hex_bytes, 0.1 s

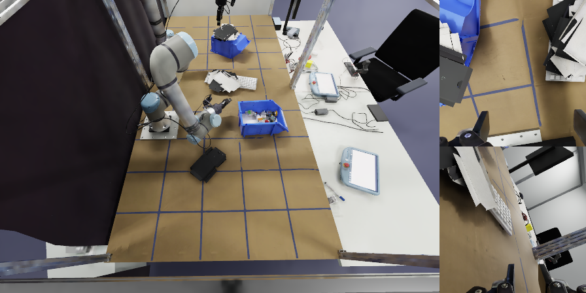R 53 913 887, 66 16 73, 41 -90 -17, 28. L -8 649 1391, -9 100 3, -16 2 -99, 87. Camera 1018, -1 87 49, 100 1 0

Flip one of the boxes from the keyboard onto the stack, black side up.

8D97AB8E98D1840715ADA80080080080080080001A
